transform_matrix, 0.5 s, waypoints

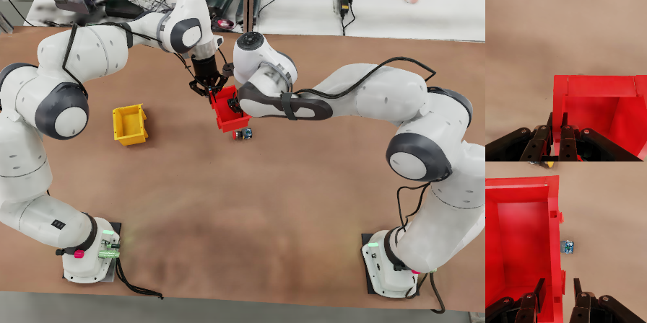R 423 -9 219, 2 1 -100, 33 -94 0, 38. L 471 118 217, -35 -13 -93, 35 -94 0, 11. Camera -186 -16 1200, 39 2 -92, 4 -100 0
right matrix: 0.942 0.335 0.020 0.423 0.335 -0.942 0.007 -0.009 0.022 0.000 -1.000 0.219; gripper: 0.038
left matrix: 0.870 0.352 -0.345 0.471 0.326 -0.936 -0.132 0.118 -0.370 0.002 -0.929 0.217; gripper: 0.011

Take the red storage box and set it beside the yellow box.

right matrix: 0.939 0.344 0.011 0.415 0.344 -0.939 0.005 -0.060 0.012 -0.001 -1.000 0.299; gripper: 0.087
left matrix: 0.870 0.345 -0.351 0.472 0.321 -0.939 -0.127 0.128 -0.374 -0.002 -0.928 0.217; gripper: 0.000
